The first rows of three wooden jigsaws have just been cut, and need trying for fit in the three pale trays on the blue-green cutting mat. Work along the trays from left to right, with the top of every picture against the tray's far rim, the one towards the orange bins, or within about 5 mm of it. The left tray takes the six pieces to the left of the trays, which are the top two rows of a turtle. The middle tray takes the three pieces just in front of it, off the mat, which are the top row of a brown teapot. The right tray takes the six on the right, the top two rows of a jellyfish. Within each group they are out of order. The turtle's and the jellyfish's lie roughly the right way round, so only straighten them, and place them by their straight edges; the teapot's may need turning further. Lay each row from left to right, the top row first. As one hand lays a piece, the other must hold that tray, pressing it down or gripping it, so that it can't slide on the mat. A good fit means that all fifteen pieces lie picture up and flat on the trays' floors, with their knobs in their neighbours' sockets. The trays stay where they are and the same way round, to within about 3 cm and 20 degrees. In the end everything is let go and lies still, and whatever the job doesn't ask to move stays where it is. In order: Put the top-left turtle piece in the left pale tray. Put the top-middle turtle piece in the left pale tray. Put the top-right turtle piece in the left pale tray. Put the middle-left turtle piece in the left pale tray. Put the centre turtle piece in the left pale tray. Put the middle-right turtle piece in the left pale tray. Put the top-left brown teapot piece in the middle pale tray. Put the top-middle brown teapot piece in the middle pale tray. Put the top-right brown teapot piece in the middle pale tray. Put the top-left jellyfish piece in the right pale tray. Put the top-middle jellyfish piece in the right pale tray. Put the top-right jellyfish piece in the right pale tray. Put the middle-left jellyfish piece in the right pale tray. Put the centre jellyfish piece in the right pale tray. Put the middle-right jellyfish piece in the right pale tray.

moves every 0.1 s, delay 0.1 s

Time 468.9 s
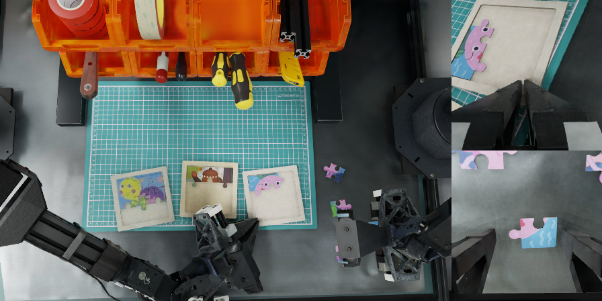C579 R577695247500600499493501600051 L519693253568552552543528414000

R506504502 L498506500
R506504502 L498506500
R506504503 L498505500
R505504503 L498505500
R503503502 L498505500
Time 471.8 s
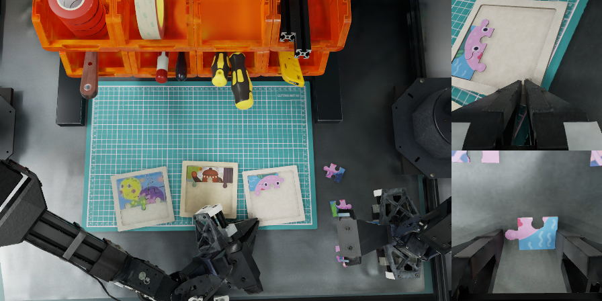C579 R580697248502600500492500600038 L519693253568552552543528414000

R489482504 L498505500
R476481508500500501500 L498505500
R464482512 L498505500
R463485512 L498505500
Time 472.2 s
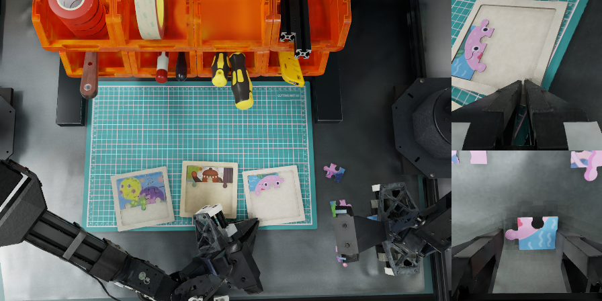C579 R575694252503600502490498599038 L519693253568552552543528414000

R461487513499501503500 L498505500
R460490514500500503500 L498505500
R460491514 L498506500
R459494517501501501500 L498505500
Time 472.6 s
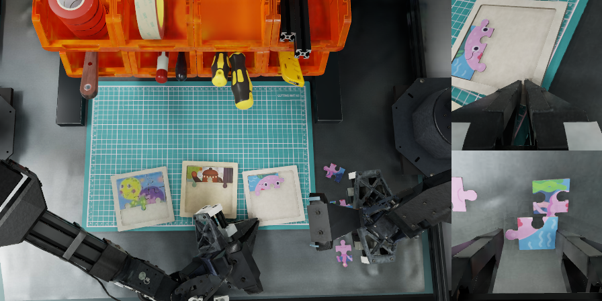C579 R563691257502600502490498599038 L519693253568552552543528414000

R458495518 L498505500
R459497518 L498506500
R460498518501501502500 L498505500
R462499516 L498505500
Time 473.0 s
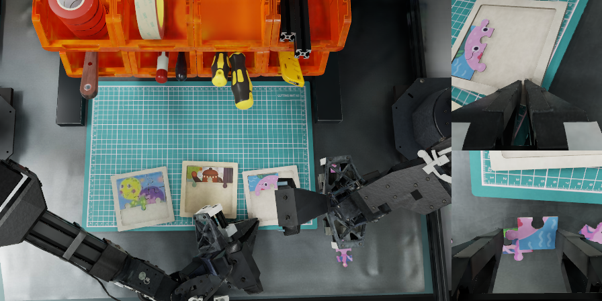C579 R551691263502600503490497599038 L519693253568552552543528414000

R466498514 L498506500
R470498512 L498505500
R480497508 L498505500
R483498507500501501500 L498505500
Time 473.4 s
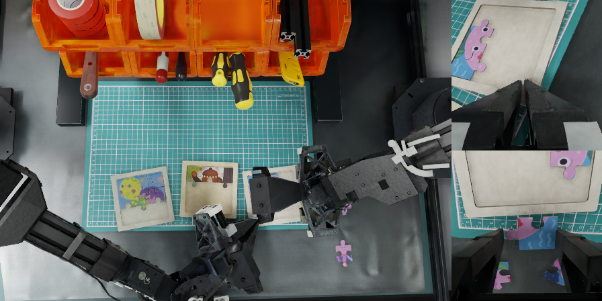C579 R543692267502600504490496599038 L519693253568552552543528414000

R484499506 L498506500
R484499507 L498505500
R485499507 L498505500
R485499506 L498505500
